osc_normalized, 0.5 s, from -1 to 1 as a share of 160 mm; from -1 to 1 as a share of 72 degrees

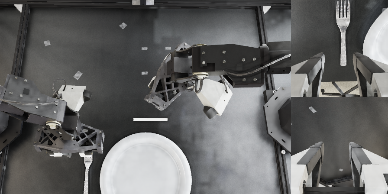R 61 -35 183, 17 27 -95, -86 51 -1, 31. L -104 174 104, -27 1 -96, -4 -100 0, 36. Camera -165 9 796, 29 -1 -96, 0 -100 1

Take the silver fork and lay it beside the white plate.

[0.000, 0.000, 0.000, 0.000, 0.000, 0.000, 0.00, 0.000, 0.000, -0.003, 0.000, 0.000, 0.000, -0.11]
